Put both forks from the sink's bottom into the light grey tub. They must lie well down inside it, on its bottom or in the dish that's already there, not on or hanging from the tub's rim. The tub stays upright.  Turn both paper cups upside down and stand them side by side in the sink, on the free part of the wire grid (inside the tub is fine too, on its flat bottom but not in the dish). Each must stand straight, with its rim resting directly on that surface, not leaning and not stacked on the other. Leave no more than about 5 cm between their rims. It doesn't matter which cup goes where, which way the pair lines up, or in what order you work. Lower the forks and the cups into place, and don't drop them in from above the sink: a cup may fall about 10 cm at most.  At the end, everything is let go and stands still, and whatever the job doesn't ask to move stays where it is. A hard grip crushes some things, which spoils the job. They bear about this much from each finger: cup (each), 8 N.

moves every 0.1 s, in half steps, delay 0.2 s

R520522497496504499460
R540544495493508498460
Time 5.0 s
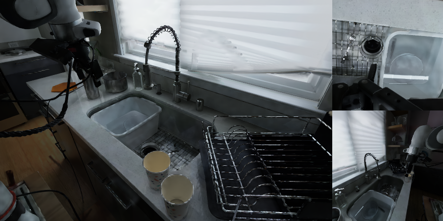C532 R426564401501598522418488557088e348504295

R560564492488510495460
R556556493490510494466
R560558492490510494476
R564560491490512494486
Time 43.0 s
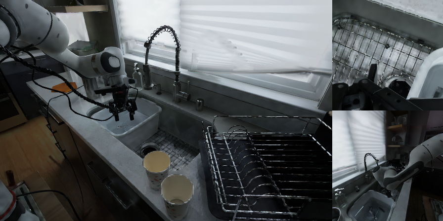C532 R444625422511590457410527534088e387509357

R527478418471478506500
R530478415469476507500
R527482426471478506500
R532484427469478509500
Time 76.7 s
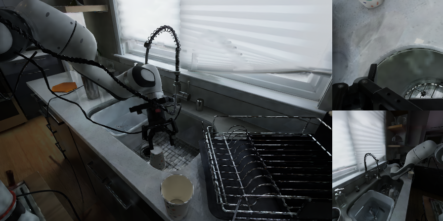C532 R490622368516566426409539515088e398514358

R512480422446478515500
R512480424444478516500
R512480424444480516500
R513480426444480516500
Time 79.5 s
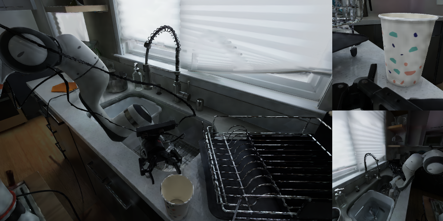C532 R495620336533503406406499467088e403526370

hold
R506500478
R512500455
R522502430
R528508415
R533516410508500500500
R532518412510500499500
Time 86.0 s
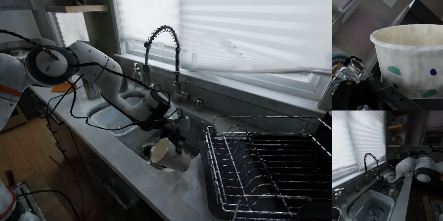C532 R497608346502499400454589498077e407540379

R512528505506498349500
R512528505506498349500
R513528503504496349500
R513528503504496349500
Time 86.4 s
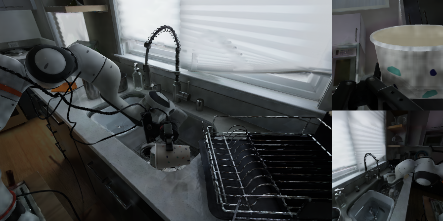C532 R497609346502499400518598499077e404542382

R511528503504496351500
R511526503504496351500
R511538489504496379500
R511552474502496404500
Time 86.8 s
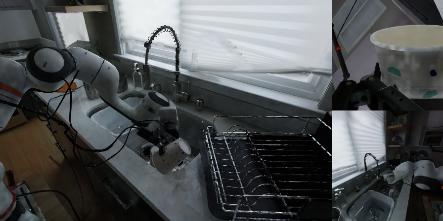C532 R498609346501499400580559500077e402545386

R510562462502496425500
R510568456501498435500
R509562466502498456500
R509558481503496472500
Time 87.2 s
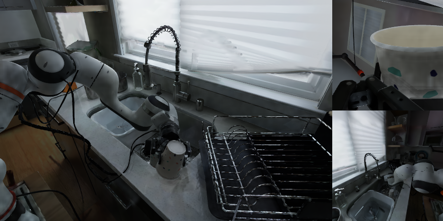C532 R498614343501499400599511501077e400549389

R509544493502496485500
R508534498504496491500
R508528500504496493511
R508526500505496495511
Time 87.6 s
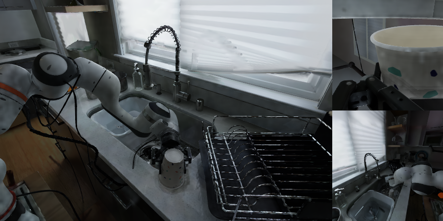C532 R498618340501498400600502501077e400552390

R506524500505498495508
R506524498505498495500
R506520498
R505516496
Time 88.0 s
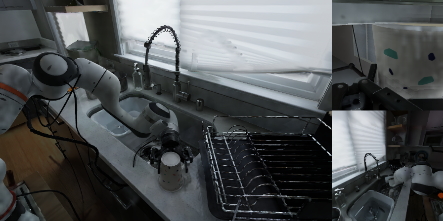C532 R498619341502499400600501502088e400552390

R503510497
R501504498
hold
hold
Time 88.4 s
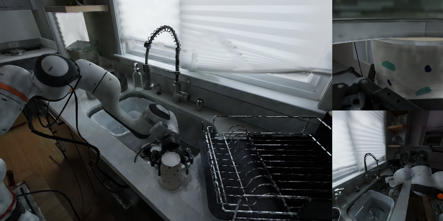C532 R499621340502499400600499502088e400553390

R502468506517500501500
R503440512534500501500
R500418516549500503500
R493408519560500506500
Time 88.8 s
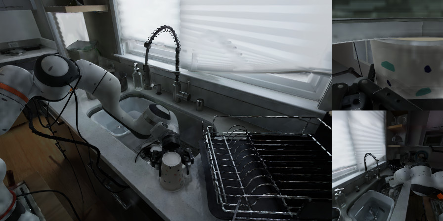C532 R500620340503501400600498503088e400552389

R483430513565500509500
R475456509568498512500
R472484506566496513500
R472500504563496511500
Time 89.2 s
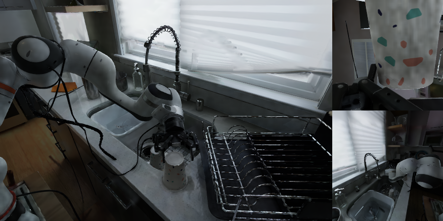C532 R503608343503524403600495502088e397537383

R474506503563496511500
R474508505563494509500
R477506506563494509500
R477504506563494509500
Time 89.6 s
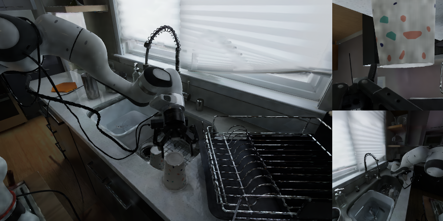C532 R502606343503551414600495500088e395522371

R477502508563494511500
R479500508565494509500
R480500510565492509500
R480500510564492507500
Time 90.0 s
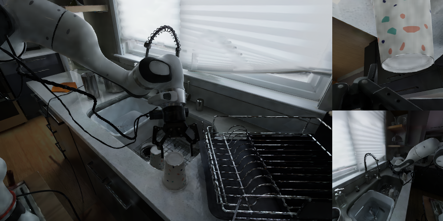C532 R502606344502576435600496499088e393511356

R478498512562492508500
R477498513562492508500
R479498514562492506500
R479496514562490506500
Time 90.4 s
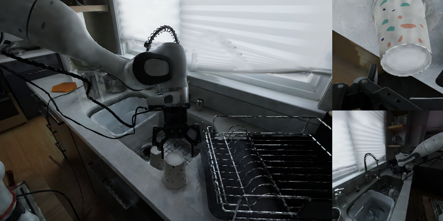C532 R502606344502590456600497499088e391506344

R481496514561490504500
R481496514561490504500
R480496512544490502500
R482496511527492501500
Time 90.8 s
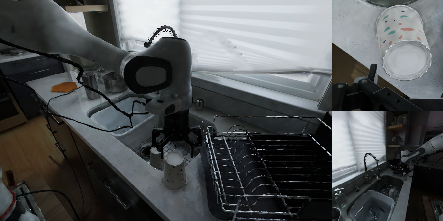C532 R502606345501599484600499498088e389502334

R483498513515492500500
R486500516509492502500
R487502514506490500500
R489500513504490501500
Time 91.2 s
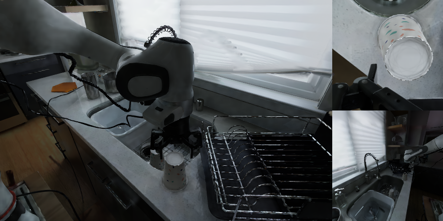C532 R501605345501600497600499498088e388501328

R488500510504492501500
R491498507
R495498504
hold
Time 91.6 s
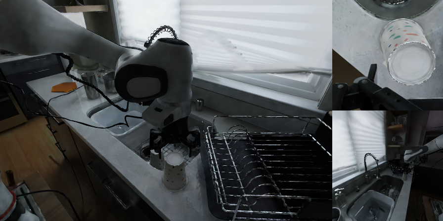C532 R500606346500600499600500502088e387501327

hold
hold
hold
hold
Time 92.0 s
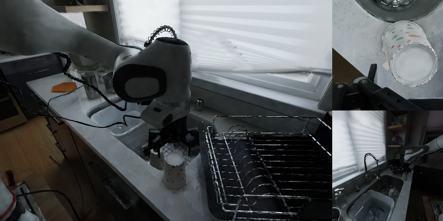C532 R499605347500600500600500503088e387501326

R503506497
R505512496
R505514496
R507518494
R509522493
R510520491
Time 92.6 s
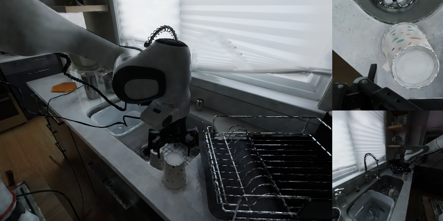C532 R499606348500600501600499503088e387501326

R512522490
R513524488
R513522488
R513524488494502500500
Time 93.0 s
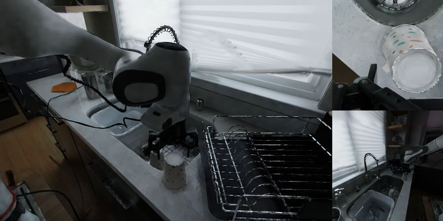C532 R499608348500600502600499503088e387501327

R513524488
R514522490
R512516490496500501479
R512512490496500501479
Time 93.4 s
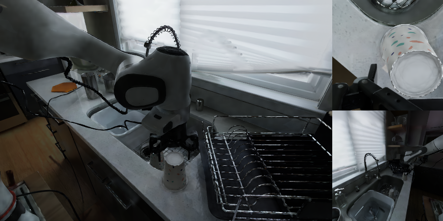C532 R500611348501600501600499502088e388501329

R510508491496500501482
R512506490496500499493
R510504491
R510504493
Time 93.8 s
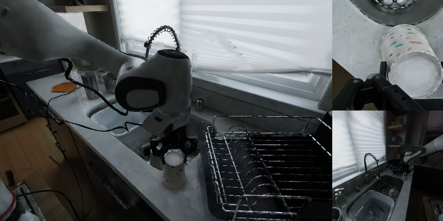C532 R500612347500600502600500502066e389502330

R509502493
R507500496
R506496498
R504496501
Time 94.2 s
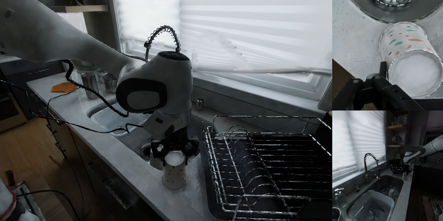C532 R500613346501600500600499502067e389502331

R501496502
R498502501
R498508501
R498512501
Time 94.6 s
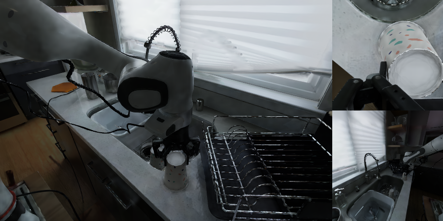C532 R501613346501600499600499502067e390502332

R498516501
R498518501
R498520501
R498520499
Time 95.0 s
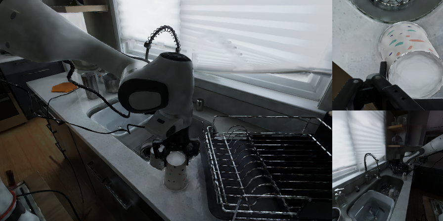C532 R501614346500600500600500502067e390502333

R500500500
R500500500
hold
hold
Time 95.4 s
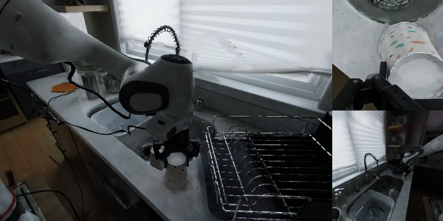C532 R501615347500600500600500502067e391503334

R500460500
R500420500
R496424499
R485440498
R478464496
R476484494497504505500
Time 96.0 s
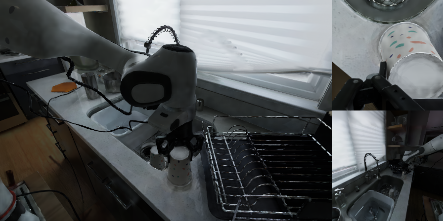C532 R504608347503600500600497504067e390502332

R476490494497504505500
R478494494497504505500
R481492499
R484494502
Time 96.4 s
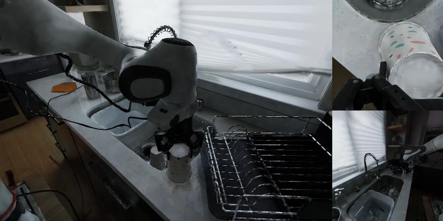C532 R504606346502600500600498504067e389502330

R488496503
R492500502
R494504502
R498506499
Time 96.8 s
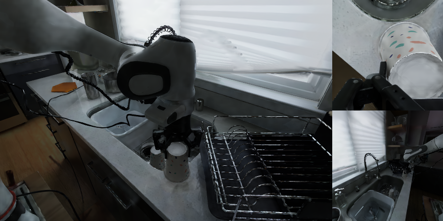C532 R502604347501600500600499502067e388501328

R499506498
R503504497
R504502499
R506500500
